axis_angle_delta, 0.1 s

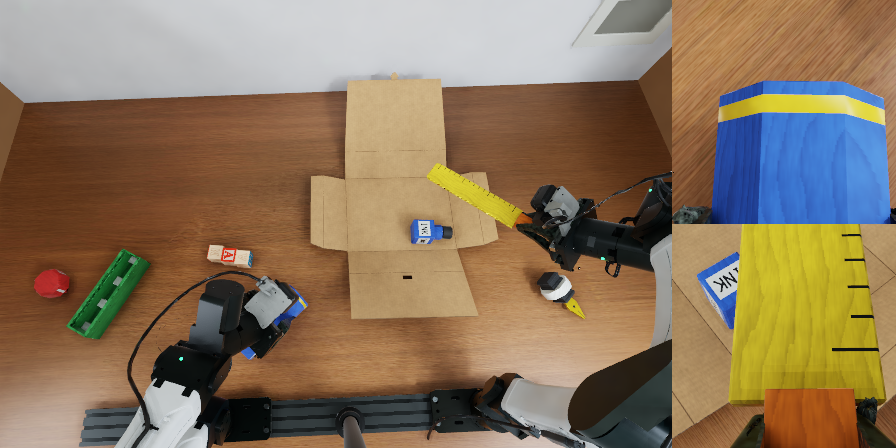R 297 -313 188, 51 58 -64, 76 -64 3, 20. L 189 129 50, 41 -47 -78, -75 -67 1, 53. Camera 68 20 797, 37 -1 -93, -4 -100 -1

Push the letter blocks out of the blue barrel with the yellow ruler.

right position: 0.3 0.1 0.5; rotation: 0.88 -0.25 -0.40 2.2; gripper: 1.6
left position: 0.1 0.1 -1.6; rotation: 0.90 -0.02 0.44 0.9; gripper: 1.3
